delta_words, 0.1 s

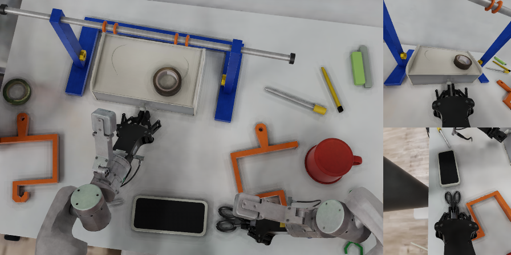R 123 1077 75, -57 82 5, 18 6 98, 16. L -108 1070 311, 34 40 85, 93 -26 -25, 6. Camera 1100, 0 97 26, 100 0 0

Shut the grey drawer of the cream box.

R left 1 down 3 near 1 tipaway 0 open 13 L right 2 up 2 away 3 tipaway 0 close 1
